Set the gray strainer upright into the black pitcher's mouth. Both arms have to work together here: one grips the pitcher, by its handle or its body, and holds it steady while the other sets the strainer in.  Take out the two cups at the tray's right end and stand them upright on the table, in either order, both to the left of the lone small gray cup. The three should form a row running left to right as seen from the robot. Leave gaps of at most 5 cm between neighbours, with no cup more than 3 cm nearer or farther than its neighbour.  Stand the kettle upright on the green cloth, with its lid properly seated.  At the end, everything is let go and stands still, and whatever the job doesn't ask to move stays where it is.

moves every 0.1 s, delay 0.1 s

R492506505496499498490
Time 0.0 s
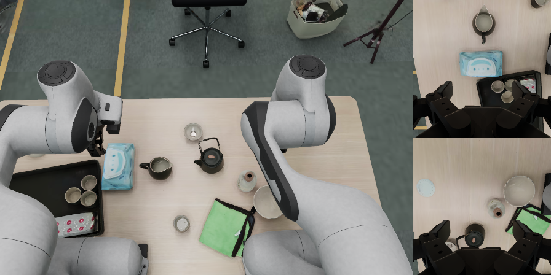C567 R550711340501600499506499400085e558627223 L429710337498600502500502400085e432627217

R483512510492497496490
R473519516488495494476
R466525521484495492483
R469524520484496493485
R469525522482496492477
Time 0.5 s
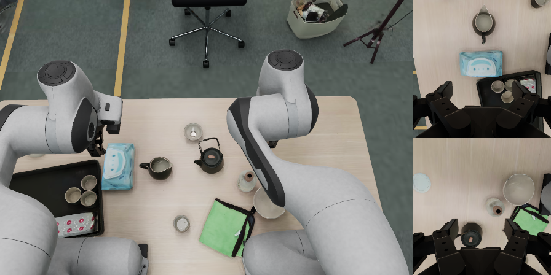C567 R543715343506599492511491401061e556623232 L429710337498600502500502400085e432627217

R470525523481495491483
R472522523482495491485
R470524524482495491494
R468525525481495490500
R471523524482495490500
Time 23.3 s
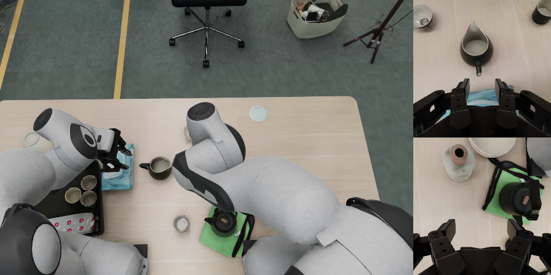C567 R510750320514597478497478402075e552619252 L435756335544590498487504401038e422619252

R499509547503500506506 L500514506501502497500
R499511549503501506500 L500510506
R498512552504501507500 L500507506
R497513557505501508500 L500504506
R498511547503501506500 L500502506
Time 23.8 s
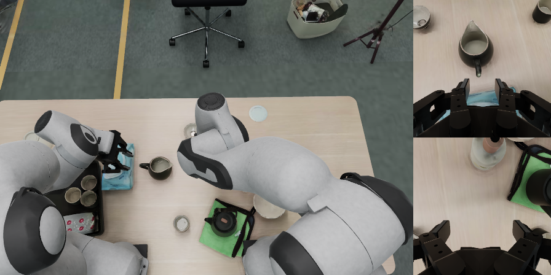C567 R508754335504599485494486401085e550619262 L435759335546588497486504401038e422619257

R498512548503501507500 L500502505
R496513551504502508500 L500502505
R495514554504502509500 L500502504
R496516557504502510500 L500502503
R496516556504502509500 L500502501
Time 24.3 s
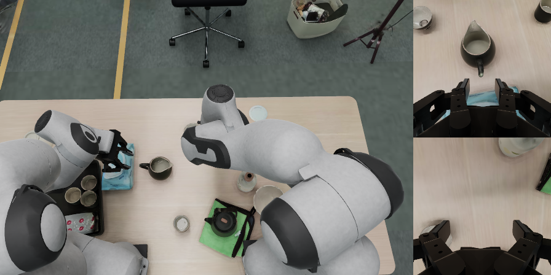C567 R506758349494600493491492401085e548620273 L435760337547588498485506401038e422619258

R497515551504502508500
R497513545503501507500
R498512540503500506500
R498509536502500505500
R499508533502500505500
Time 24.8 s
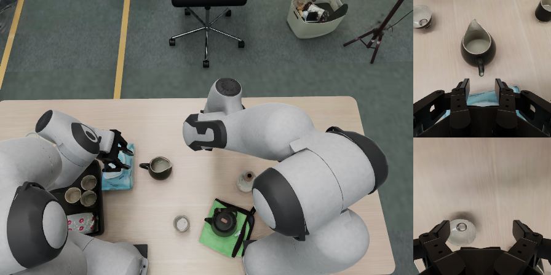C567 R504763361485599499488497401085e546623283 L435760337547588498485505401038e423619259

R500506527501499504500
R501505525501499503500
R501505523
R501504523501499503500
R501505523501499503500
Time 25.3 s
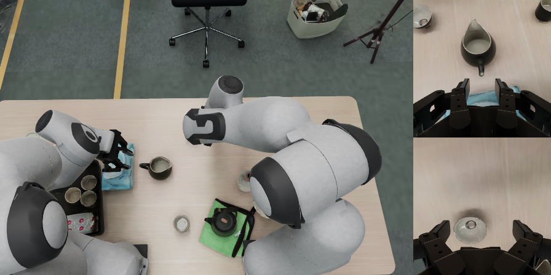C567 R503764366482598501486498401085e545624288 L435760337547588498485505401038e423619259

R501505524501499503500
R501505522501499503500
R501504519
R501503516
R501502514
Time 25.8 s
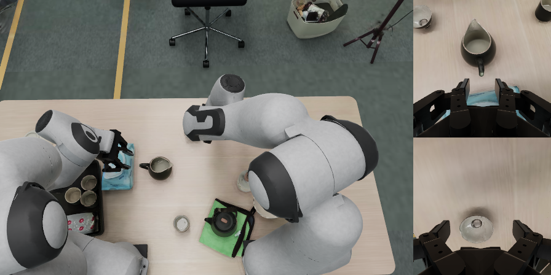C567 R502765369480598502485499401085e545625290 L435760337547588498485505401038e423619259

R501501514
R501501512
R500501508
R499501503
hold
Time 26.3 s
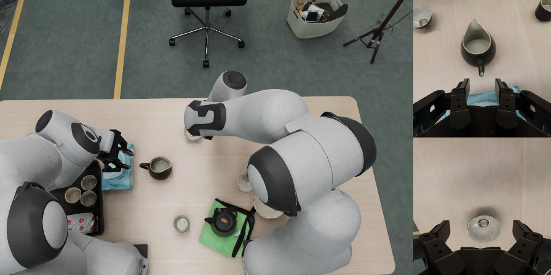C567 R503766373479598503487500401085e545626292 L435760337547588498485505401038e423619259

R499499497
R500498496
R501498497
R501498498
R501498498
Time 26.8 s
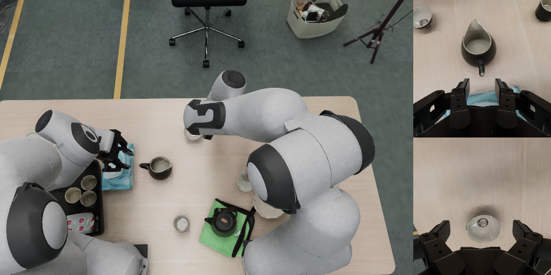C567 R502766373479598502487499401085e545627293 L435760337547588498485506401038e422619259

R501498499
R501498499
R501498499
R501498499
R501498499
R501498499
R501499499
R502500498
R502501498
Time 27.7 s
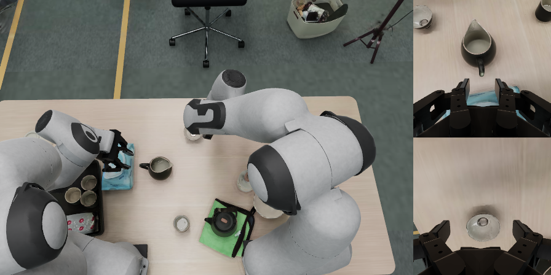C567 R502766373479598502487499401085e545626293 L435760337547588498485506401038e422619259

R502501498
R501501498
hold
hold
hold
hold
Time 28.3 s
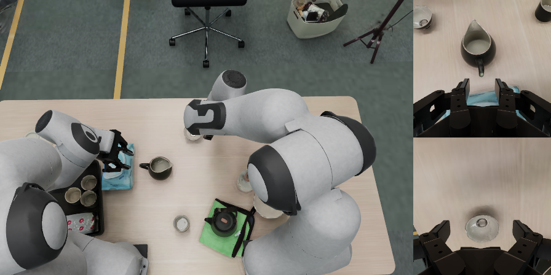C567 R502766372479598502487499401085e545626293 L435760337547588498485506401038e423619259

hold
R499511501 L504509500
R498523500 L508518500
R495535501 L511525500
R491546503 L513531499499502502500
R485548504502499499500 L512532500498503503500
R481546506 L510530501498503503500
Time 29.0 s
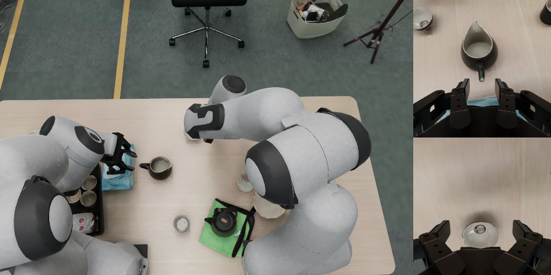C567 R503772371480598502486499401085e544628296 L438764336549587500488507401038e424619263

R477537508 L509527503499503503500
R476529511 L508525505499503503500
R475521514 L508524506500503503500
R475515515 L508524507500503503500
R475511515 L507523507500503503500
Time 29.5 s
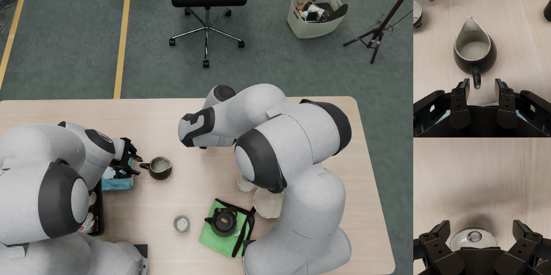C567 R497782370480598502488499401085e540633304 L442771335548587499488506401038e429620272

R475509514 L507522507499503503500
R477508513 L505517507499503503500
R479507512 L503513507500503502500
R485508510 L502510507500503502500
R490509509 L501508507500503502500
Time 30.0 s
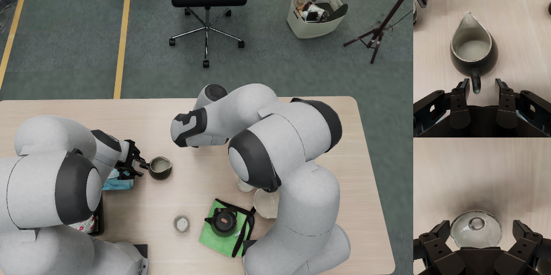C567 R490782372479598503488500401085e537635305 L444775335548588499487505401038e432622278

R494509508 L502507506500503502500
R496510508 L502507506500503502500
R495509508500500499460 L502507505
R495509507500500499460 L501506504
R496507505500500500460 L500504502
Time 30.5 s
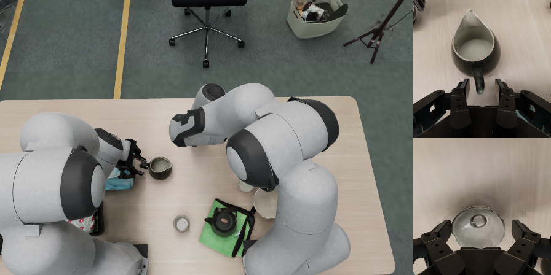C567 R489783373480598503487500401078e537636306 L444777336547588498485505401038e433622280

R498504503500500500460
R500503501500500500460
R501503499500500500460 L500498500
R501503498500500500460 L500497500
R501503498 L500497499
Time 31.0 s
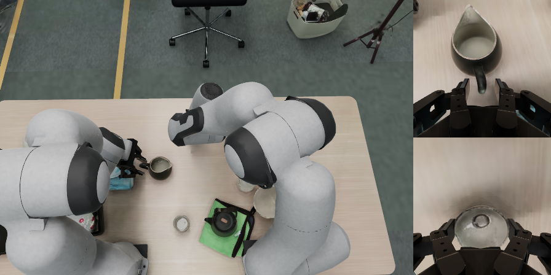C567 R488783374480598503487500401068e536637307 L444778337546589497484505401038e434623282

R501503498 L500497499
R501503498 L500497499
R501503498 L500497499
R501495498 L500497499
R501488498 L500498499
R501477498 L500498499500499499462
R501468498 L500499498500499499462
R501462497 L500499498500499499466
R502463496 L499500498500499500476
R502465495 L499500498500500500486
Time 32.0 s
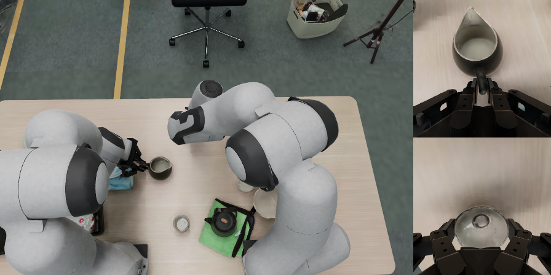C567 R487779375479598504487501401068e537636305 L444777337546589497485505401013e434623281

R503469493 L499500499500500500490
R504472491 L499500499500500500490
R504474491 L499500500500500500490
R505475490
R505476490
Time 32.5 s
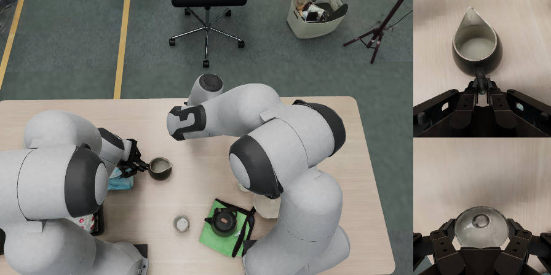C567 R487773376479598504487501401068e538633301 L444777336546589498485505401011e434623281

R505476490
R505478489
R505481489
R505483489
R505486489
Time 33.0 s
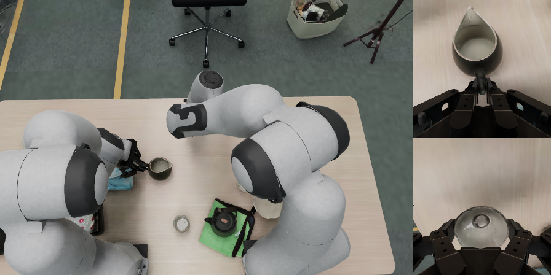C567 R487770376479598504487501401068e538631299 L444777336546589498485505401011e434623281

R506487489
R506487489
R505487489
R504487490
R503489493
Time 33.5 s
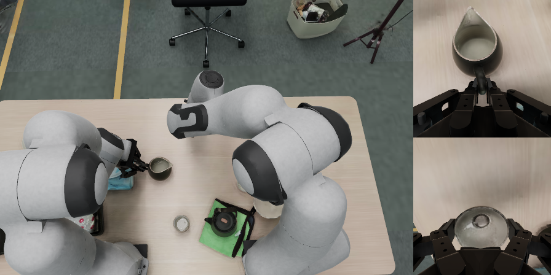C567 R488769375480598503487500401068e539630298 L444777336546589498485505401011e434623281

R502492496
R501497499
hold
R499503502
R499503502
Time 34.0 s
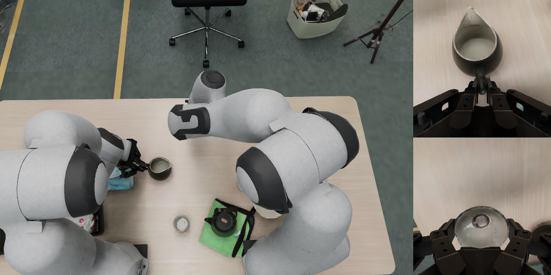C567 R489766373480598503487501401068e540628295 L444777336546589498485505401011e434623281

R498503502
R498503502
R498503502
R498503502
R498503503
R498502503
R498501503
R498500504
R498499503
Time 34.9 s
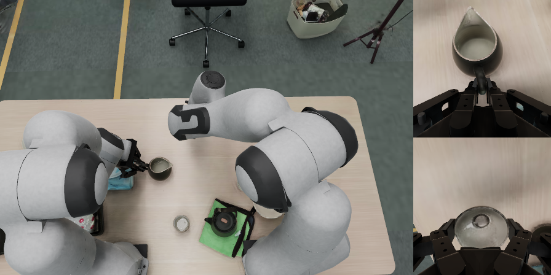C567 R489766373480598503487500401068e540628295 L444777336546589498485505401011e434623281

R499499503
hold
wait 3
R493498490
R485495481
R476492470
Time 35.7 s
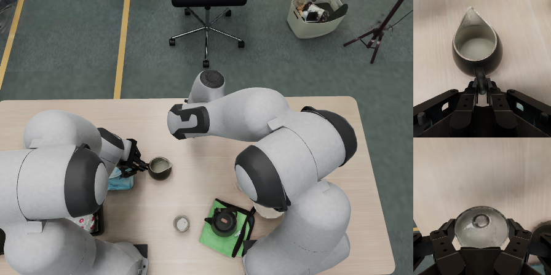C567 R487766373480598503487500401068e539628295 L444777337546589498485505401011e434623281

R471489462
R474487461
R477484459
R479483459
R479483457501501500490
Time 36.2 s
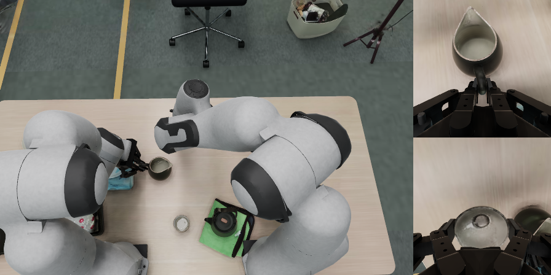C567 R476765362479598501488498401068e537627291 L444777337546589498485505401011e434623281

R487486467
R487487467
R486488466
R486490468
R483491464
